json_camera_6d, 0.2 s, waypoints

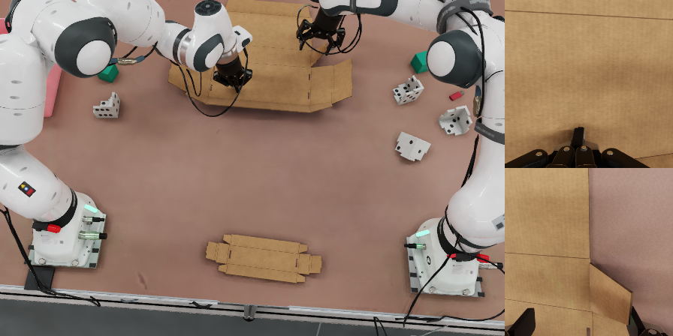R 204 -391 1389, -23 55 80, 97 15 18, 89. L -48 -262 1363, 19 41 89, 98 0 -21, 0. Camera 1166, 2 -39 -92
{"right": {"position": [0.204, -0.391, 1.389], "rotation": [0.021, -0.823, 0.567, 0.972, 0.150, 0.181], "gripper": 0.089}, "left": {"position": [-0.048, -0.262, 1.363], "rotation": [0.085, -0.912, 0.402, 0.978, 0.001, -0.206], "gripper": 0.000}}

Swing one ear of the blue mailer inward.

{"right": {"position": [0.204, -0.398, 1.403], "rotation": [0.074, -0.810, 0.581, 0.995, 0.102, 0.016], "gripper": 0.089}, "left": {"position": [-0.051, -0.256, 1.371], "rotation": [0.095, -0.914, 0.396, 0.977, 0.010, -0.212], "gripper": 0.000}}
